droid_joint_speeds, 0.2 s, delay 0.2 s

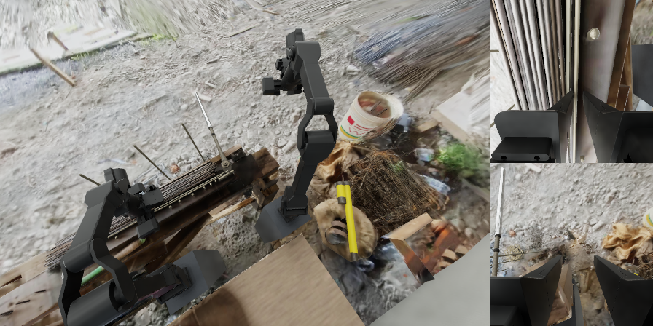R joints -28 108 109 -69 -1 -2, 387 -432 214, 34 -16 -93, -43 -90 0, 39. L joints -1 90 57 -57 0 89, 254 230 60, -1 0 -100, -100 -1 1, 13. Camera -26 -4 747, 37 -23 -90, -51 -86 1

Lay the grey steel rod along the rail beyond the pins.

[0.00, 0.00, 0.00, 0.00, 0.00, 0.00, 0.54, 0.05, -0.12, 0.24, -0.29, 0.01, 0.04, 0.83]
